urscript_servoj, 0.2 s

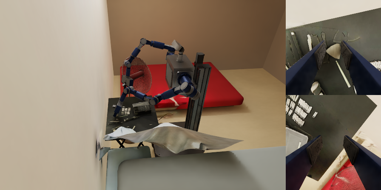R joints 13 83 109 67 -24 31 -17, 494 -215 108, 14 13 -98, 55 -84 -4, 46. L joints -132 -118 126 -42 7 72 -32, 613 68 37, 39 -6 -92, -23 -97 -3, 33. Camera 490 1561 1277, -8 -82 -56, -99 10 0
servoj([0.2313, 1.4450, 1.9035, 1.1694, -0.4134, 0.5497, -0.2926]) # right
rq_move(118) # right
servoj([-2.3104, -2.0599, 2.1907, -0.7311, 0.1295, 1.2581, -0.5593]) # left
rq_move(158) # left

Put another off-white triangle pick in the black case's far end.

rq_move(119) # right
servoj([-2.2089, -2.0625, 2.2285, -0.9909, 0.1437, 1.4874, -0.5371]) # left
rq_move(165) # left
